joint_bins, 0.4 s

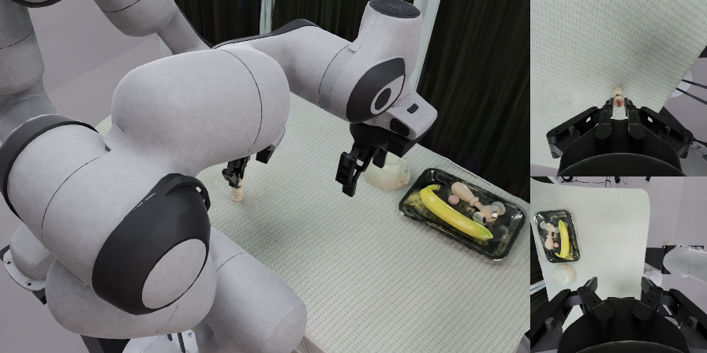R joints 0 -40 -1 -154 -1 114 45, 334 -257 313, 0 -1 -100, -100 -1 0, 85. L joints -11 2 -19 -155 11 151 -14, 335 65 81, -4 11 -99, -94 -34 0, 22. Camera -274 -567 1021, 51 45 -73, 67 -74 0

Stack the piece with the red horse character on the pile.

128 128 128 128 128 128 128 255 128 134 130 129 134 133 123 0
